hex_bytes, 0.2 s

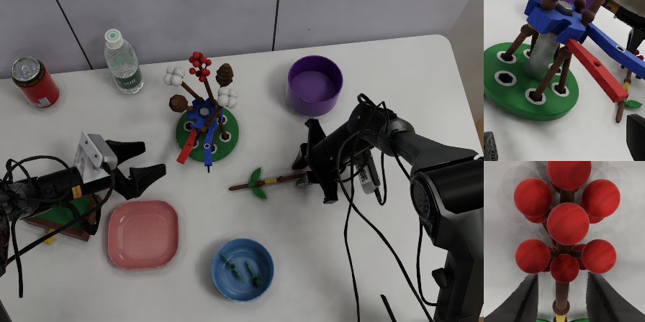R 116 996 348, -44 89 -9, 17 -1 -98, 30. L -175 946 362, 84 32 44, 55 -47 -70, 85. Camera 1018, 0 94 35, 100 0 0

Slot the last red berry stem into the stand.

8048007F6800800800C08800800800800800800342
